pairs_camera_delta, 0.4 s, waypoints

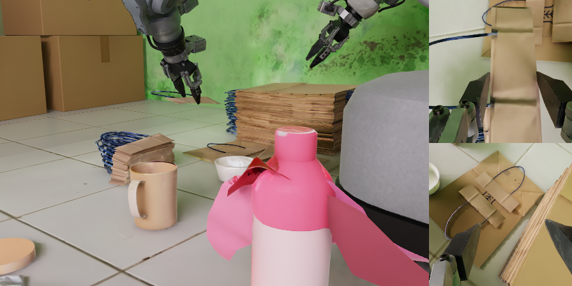R 247 -211 1192, -61 70 37, 3 -44 90, 67. L -57 -110 1117, 22 64 73, 74 38 -55, 47. Camera 325, 0 -97 -23

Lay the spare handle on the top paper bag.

R: position x=-66 y=-7 z=+45 rotation rx=+6.2 ry=-28.5 rz=-17.1 grip=-1 | L: position x=+92 y=-46 z=+47 rotation rx=+0.3 ry=+0.9 rz=-0.2 grip=-15
